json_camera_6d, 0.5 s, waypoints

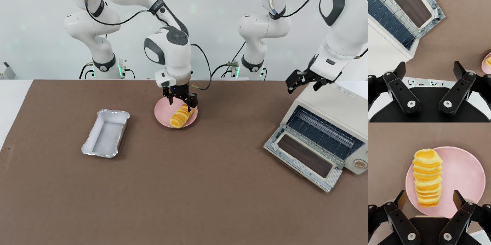R -15 -66 1018, 2 61 79, -88 -37 31, 88. L 393 -107 784, -3 43 90, -99 11 -8, 87. Camera 872, 4 -59 -81
{"right": {"position": [-0.015, -0.066, 1.018], "rotation": [-0.482, 0.701, -0.526, -0.876, -0.372, 0.307], "gripper": 0.088}, "left": {"position": [0.393, -0.107, 0.784], "rotation": [0.132, 0.898, -0.420, -0.991, 0.107, -0.082], "gripper": 0.087}}

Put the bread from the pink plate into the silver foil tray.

{"right": {"position": [-0.011, -0.062, 1.017], "rotation": [-0.487, 0.695, -0.529, -0.873, -0.372, 0.314], "gripper": 0.088}, "left": {"position": [0.393, -0.107, 0.784], "rotation": [0.132, 0.898, -0.420, -0.991, 0.107, -0.082], "gripper": 0.087}}
